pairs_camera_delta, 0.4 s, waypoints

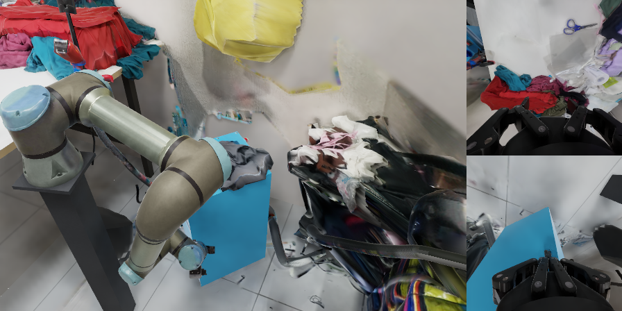R -132 367 1356, 0 18 98, -100 1 -1, 0. L -1041 -572 1034, 9 36 93, -99 -9 13, 87. Camera 652, -1 -76 -65

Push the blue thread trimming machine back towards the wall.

R: position x=-2 y=-2 z=-3 rotation rx=+0.0 ry=-0.4 rz=-0.4 grip=-1
